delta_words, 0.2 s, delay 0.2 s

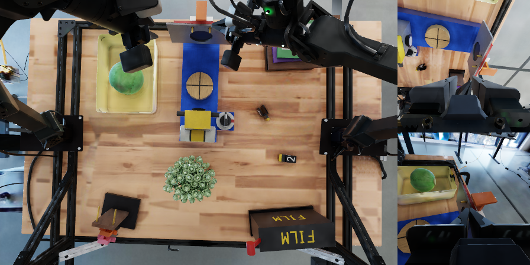R 36 521 277, -76 53 37, 32 -19 93, 0. L -104 432 223, 39 91 16, -20 -9 98, 19. Camera 737, -2 100 3, 100 2 0

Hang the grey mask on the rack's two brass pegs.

R right 0 tipaway 0 L left 1 down 13 away 21 cw 1 tipleft 1 close 1
